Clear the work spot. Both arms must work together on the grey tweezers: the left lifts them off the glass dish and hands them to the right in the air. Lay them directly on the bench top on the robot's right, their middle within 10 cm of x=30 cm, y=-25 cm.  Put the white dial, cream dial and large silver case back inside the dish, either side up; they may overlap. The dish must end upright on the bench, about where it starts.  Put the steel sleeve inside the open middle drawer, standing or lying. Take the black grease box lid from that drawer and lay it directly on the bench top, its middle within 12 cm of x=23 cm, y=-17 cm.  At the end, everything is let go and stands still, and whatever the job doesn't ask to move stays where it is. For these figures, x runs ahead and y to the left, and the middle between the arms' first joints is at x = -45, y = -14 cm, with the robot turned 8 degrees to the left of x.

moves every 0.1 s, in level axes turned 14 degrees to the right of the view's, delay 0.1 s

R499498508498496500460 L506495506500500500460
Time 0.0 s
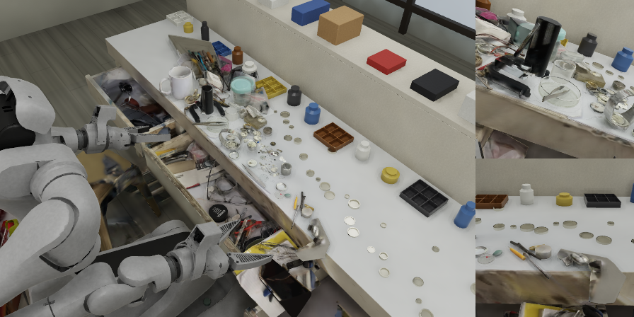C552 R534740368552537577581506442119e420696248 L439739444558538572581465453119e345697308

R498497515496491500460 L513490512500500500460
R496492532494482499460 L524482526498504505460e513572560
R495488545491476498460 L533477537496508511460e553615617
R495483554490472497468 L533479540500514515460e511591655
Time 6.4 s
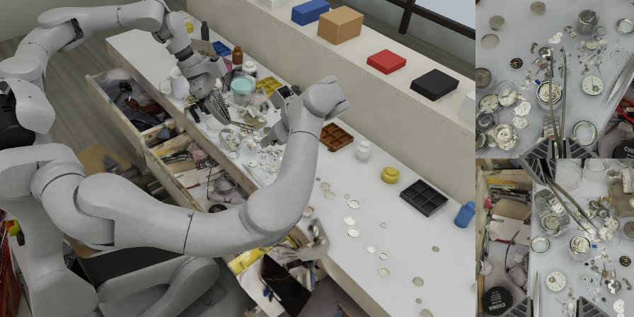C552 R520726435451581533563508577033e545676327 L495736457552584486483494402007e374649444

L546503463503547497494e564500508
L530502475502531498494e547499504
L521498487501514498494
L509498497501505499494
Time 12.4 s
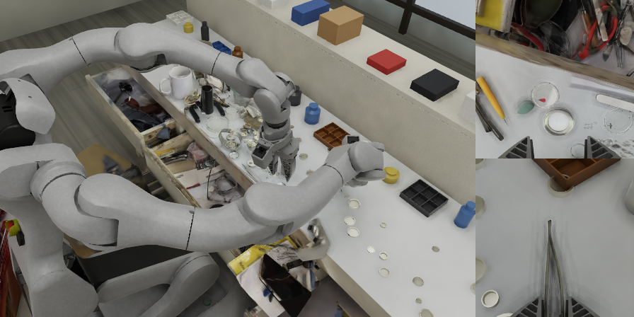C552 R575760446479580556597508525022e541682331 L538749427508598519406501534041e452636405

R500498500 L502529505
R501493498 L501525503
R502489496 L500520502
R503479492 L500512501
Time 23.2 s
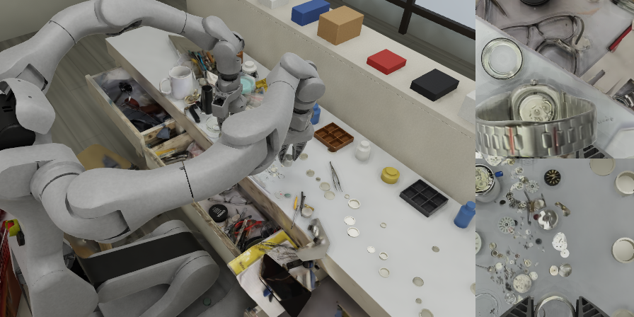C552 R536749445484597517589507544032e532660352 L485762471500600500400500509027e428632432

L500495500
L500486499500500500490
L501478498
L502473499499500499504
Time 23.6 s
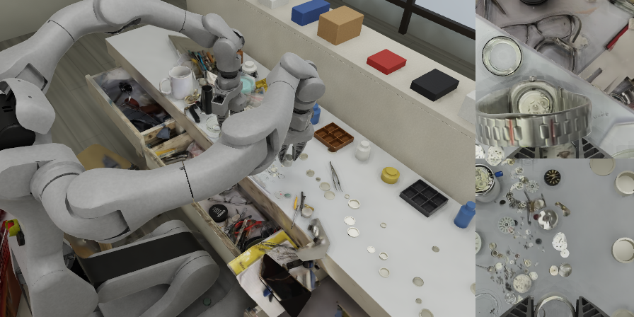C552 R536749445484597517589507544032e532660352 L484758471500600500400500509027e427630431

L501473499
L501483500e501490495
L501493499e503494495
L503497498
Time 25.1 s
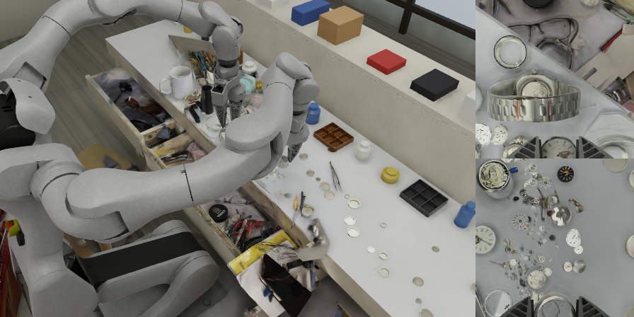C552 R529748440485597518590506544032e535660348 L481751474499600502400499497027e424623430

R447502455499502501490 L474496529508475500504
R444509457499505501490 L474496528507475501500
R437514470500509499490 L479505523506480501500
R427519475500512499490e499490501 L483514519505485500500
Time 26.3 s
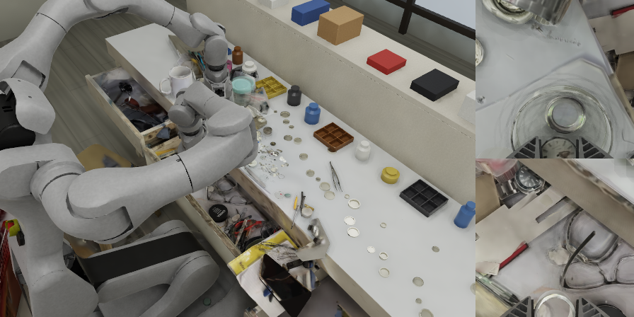C552 R467777439495597524600507494032e522667359 L469759487494599513409500458027e422623431

R475548510499507500490 L499501502500500500490
R484545506499503500490e474521508 L499501502500500500504
R492537504e482513505
R494527505
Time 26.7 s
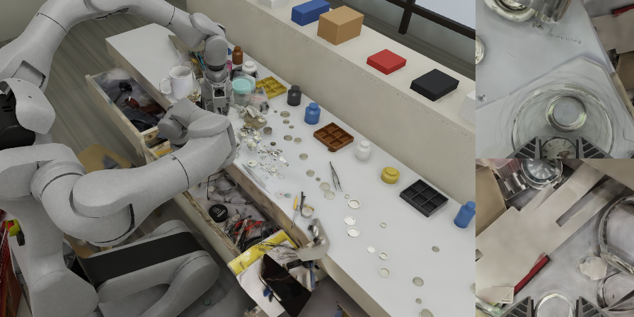C552 R459797443497597523599506486032e509678365 L469759487495599513410500457027e422623431

R497519503
R498513501
R498506500
R498503499
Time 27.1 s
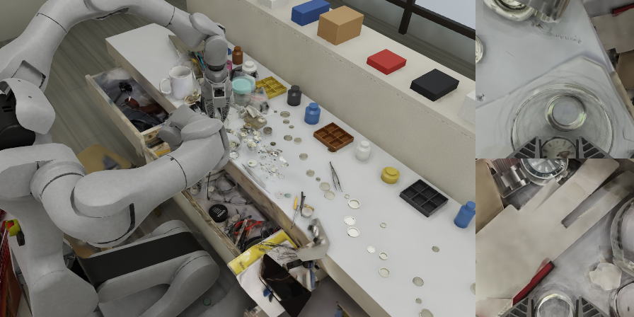C552 R459802444497597523599507485032e506681365 L469759487495599513409500458027e422623431

R499502499
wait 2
L500500499500500500490
hold
L500500500500500500504
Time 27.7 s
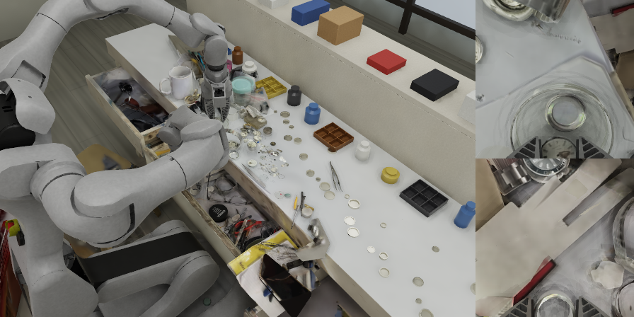C552 R458803444497597523599507486032e506682365 L469759487494599513409500458027e421623432

hold
hold
R500500501501501500514 L500500500500500500514
R500500501501501500512 L500500500500500500508
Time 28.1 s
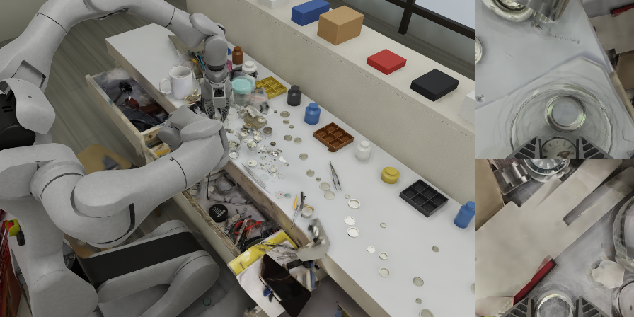C552 R458803444497597523599507485033e506682365 L469759487494599513409500458029e421623431

R500499499500500500509 L500498500
R501497499 L500497500
R501489498 L500489499
R500480498 L501482498
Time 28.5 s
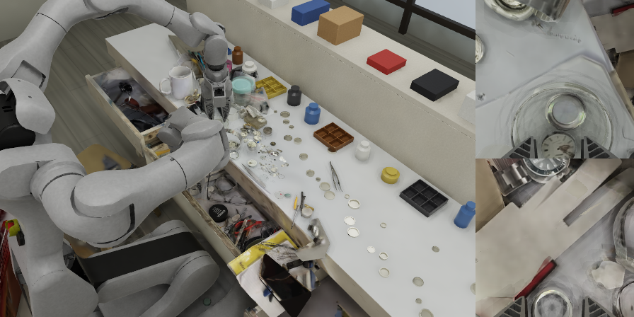C552 R459802444497597523599506485042e508679365 L469758487494599513409500458035e421621431

R501458495500499501500e518466502 L506462493499501499500
R505441492500498501500e525452499 L511446488
R523448487502492499500 L527452476498505499500
R535464479502487499500 L539465465497509499500
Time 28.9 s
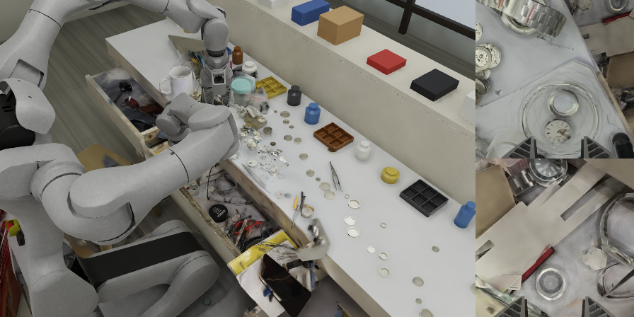C552 R459787440495597523599507489042e514670364 L472744484495599512409500459035e419615428

R546489470500482500531 L546484457496511499500e515497489
R552506467500480500531 L548495454496512499500
R547512467499483500516 L546504453495512499500
R539512472499486501500 L548505452495512499500
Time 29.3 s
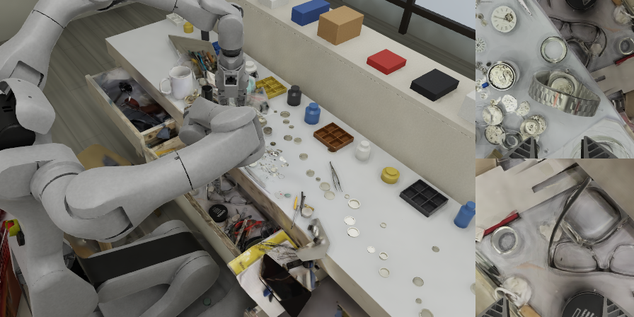C552 R476784428490597522599507515071e529661354 L490736467499600507404500473035e425614423

R527508482500490500500 L546506454495512500500
R516504487500494500500 L542508456495511500500
R505500494500497501500e506504492 L529520468497507500500
R502499497e503505496 L517531479498505500500
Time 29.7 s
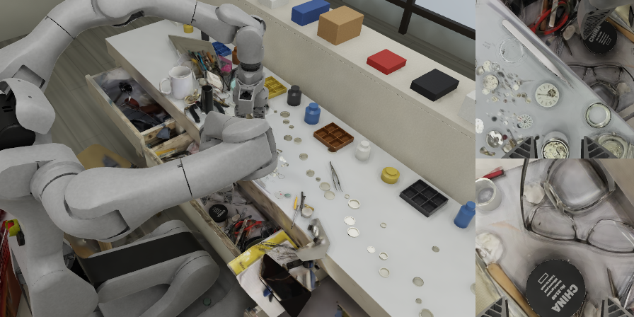C552 R486788421487597520596507528072e536660347 L508738451500600501401501488035e436620419

L508527489
L502520495
R498499501 L500510499
R498498502 L500504499e505502495
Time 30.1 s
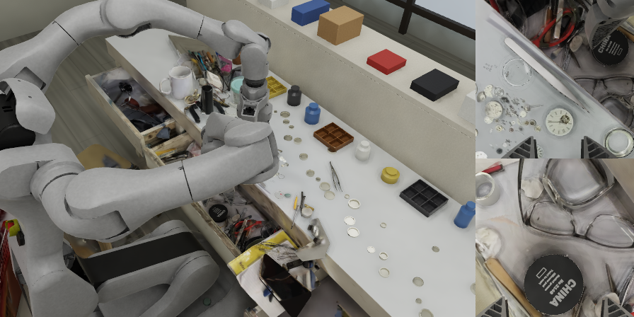C552 R487788420487597520596507528072e537661345 L511747447500600500400500491035e440626418

R499499501 Le504500495
L503498498
L502499498
L502499498
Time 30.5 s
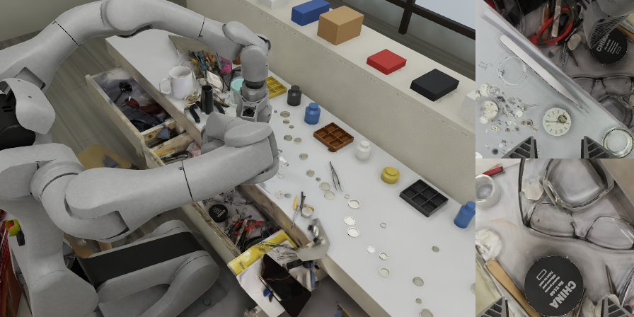C552 R486788420487597520596507528072e537661345 L510748447500600500400500491035e441626417

hold
hold
R498509502 L500508499500500500506
R498517505 L500515500500499500506
R496527507 L498525499
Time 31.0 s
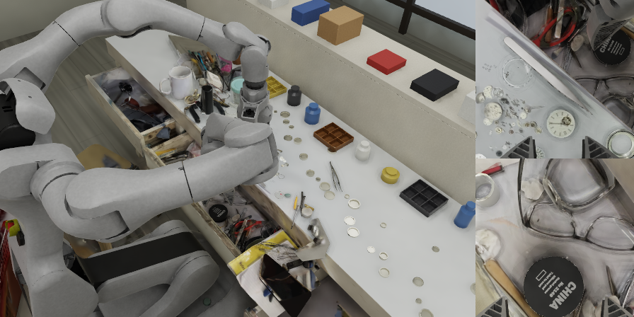C552 R486790421487597520596507528072e536664346 L511750447501600500400501491040e441627417

R496534507 L498530500
R496530505 L497526501
R497523503 L498520501
R498515502e495515501 L499513502
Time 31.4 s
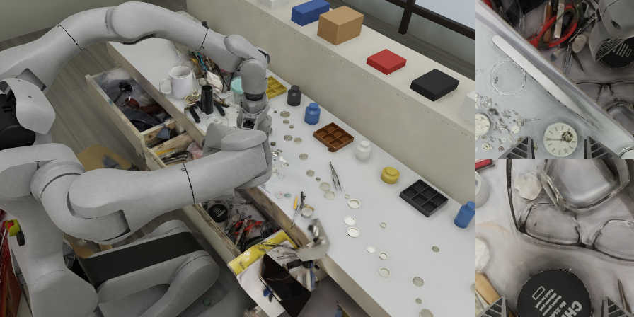C552 R485800423487597520596507528072e533670349 L511759446501600499400501491040e443631418

R499510501e497512500 L499509502
R500505499 L498505502
R501502499 L498502502
R501500500500500499484 L498501502e503501496
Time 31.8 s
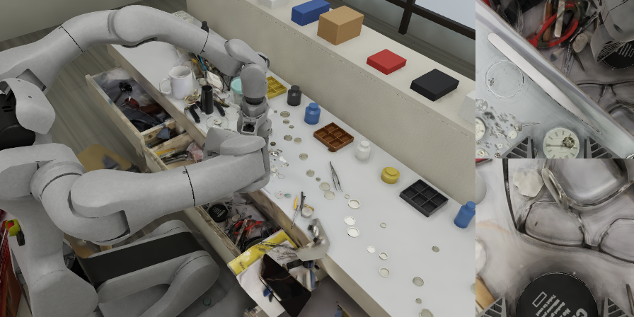C552 R485803424486597520596508528072e532673349 L511761446501600499400501491040e444633418

R501499500500500499484 L499501502e504501495
R499498499500500500494 L502499500500501500484
R499497500500500501495 L500500500500500500484
R500495500500501500495 L498501500500500501493
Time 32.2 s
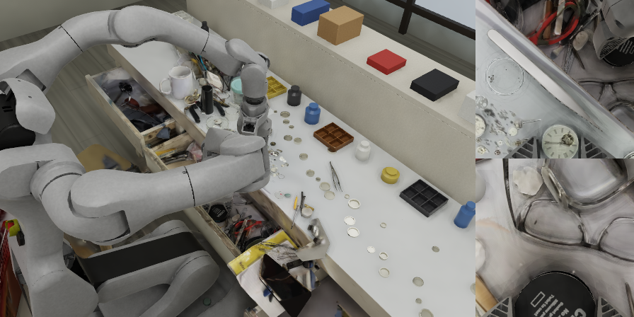C552 R485803423487597520596507529062e532673349 L511761447501600500400501491027e444633417

R501494501500501500495
R501484499500500500489 L499498500
R502474498 L499496500
R503469499 L500486500500500500493
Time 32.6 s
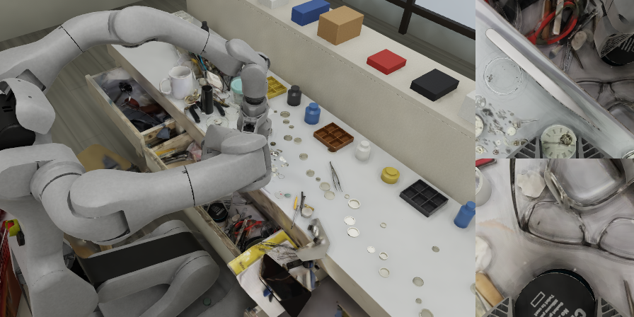C552 R484798423486597520596508528062e533670348 L511761447500600500400500491027e444632416

R504468499 L500478500500500500493
R503480500 L501473500500500499493
R503492501e502501498 L501473500
R502499500e501505498 L501482500500500500504e500491495
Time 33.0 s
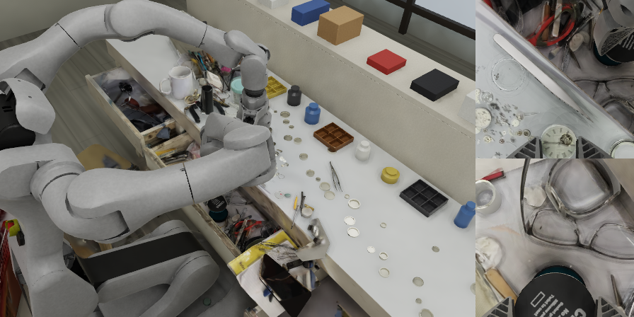C552 R485790423487597520596507528062e535665347 L510753447500600500400500491027e443629416

R502502498 L501493500e502497495
L501498500
L501498500500500500490
hold
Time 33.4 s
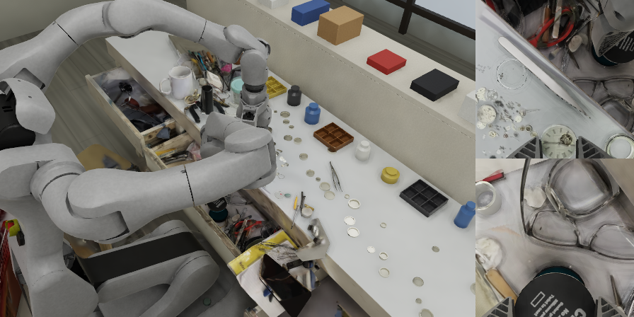C552 R485790423487597520596507528062e535666347 L510751447500600500400500491027e443627415

L501499500500500500504
hold
hold
hold
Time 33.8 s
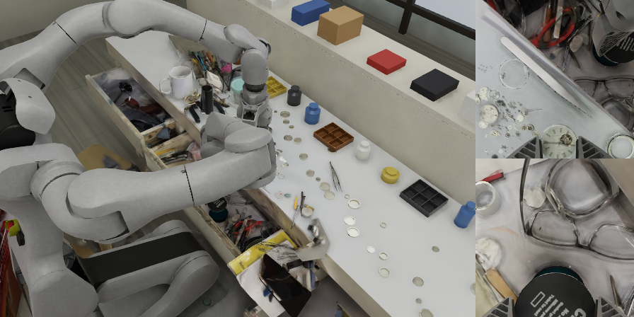C552 R485790423487597520596507528062e535666347 L511750447500600500400500491027e442626415

hold
L500490500
L499480500
L494467507
L487460513501499500500
R500490500 L472472527502496499500
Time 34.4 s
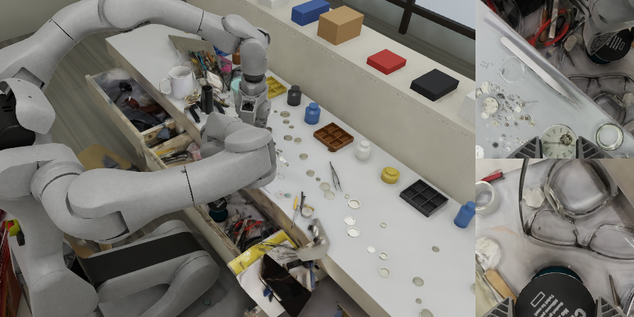C552 R485790423487597520596507528062e536666346 L508742448499600500400499491027e440622415

R500480500 L460488538502494499500
R499456502 L452497545502494500500
R500438504 L452501545503494500500
R514431508501498500490 L452503543503494499500
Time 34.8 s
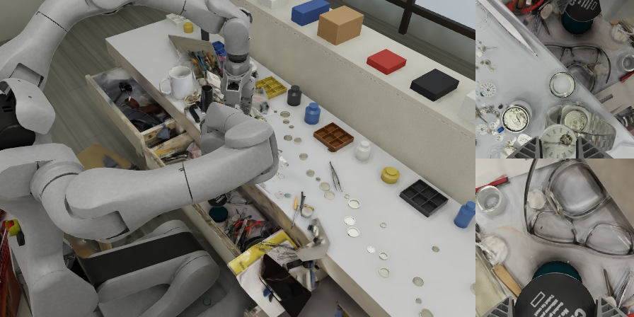C552 R486776422487597519596508528062e537659345 L489738465499600503402499482027e428615421

R526433510501496500490e506472490 L454503542502494499500
R543448514501495500490e506484490 L460513536501495500500
R555465513500495500490 L466525531502496500500
R558478514500495500490 L479535520
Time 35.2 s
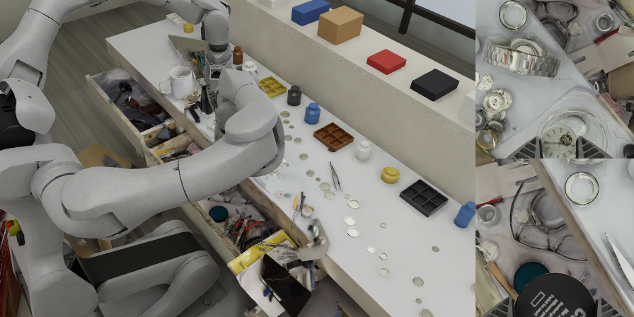C552 R498757425486597519594507535062e539650343 L474742479498600506403500476027e420614427

R555488515500494500490 L489538509e494521516
R556493515500494501490 L495534504e496521514
R557494517501494501490 L495531502
R554493520502493501490 L498521501
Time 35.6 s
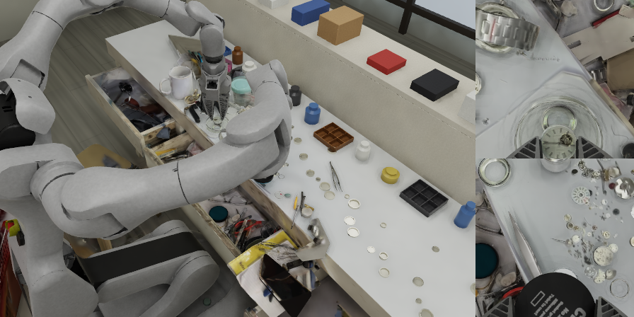C552 R523753430485597516590507542062e540649341 L470754483498600507403500475027e418620432

R551493520502493501490 L500513502
R542500518501494500490 L500506503
R533509516501495500490 L500503502
R514519511500496501490 L501501502
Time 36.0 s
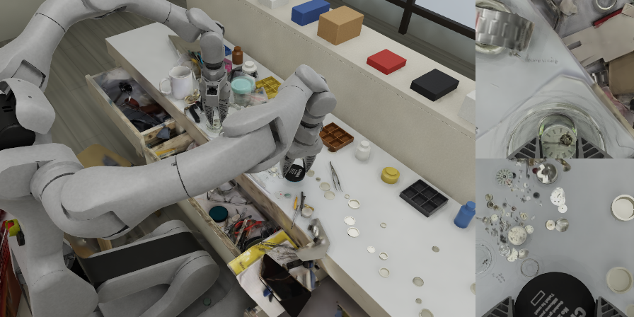C552 R546753436483597516586506550062e538651344 L469759483498600506403500475027e419623433

R502524506 L500501502
R496520503
R497513502
R497506502
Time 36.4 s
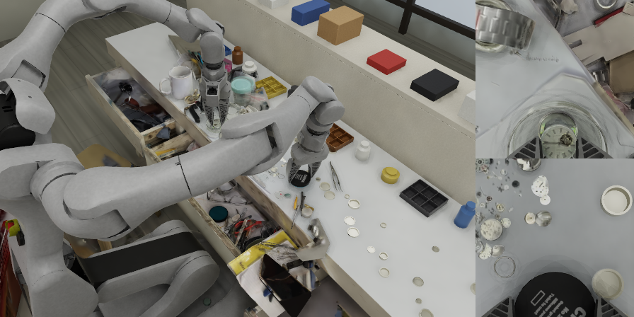C552 R548760438483597515586507551062e536657347 L469759483498600507403500475027e419623433

R497502502
R497500502
R497500501
R497500501e502504498
R497500501
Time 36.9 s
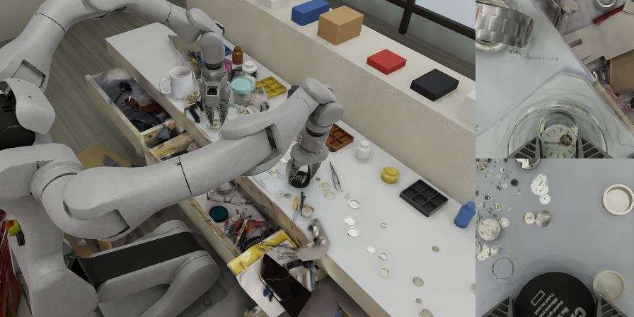C552 R548761438483597516585507552062e536658347 L469759483498600507403500475027e419623433

R497502499
hold
hold
hold
hold
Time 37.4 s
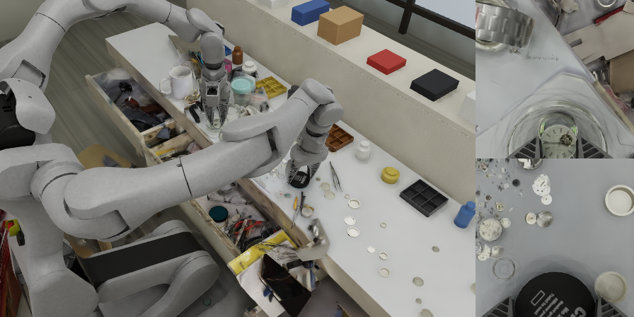C552 R547761438482597515585507552062e536659347 L469759483498600507403500475027e419623433

hold
hold
hold
R500499500500500500514 L500500500500499500514
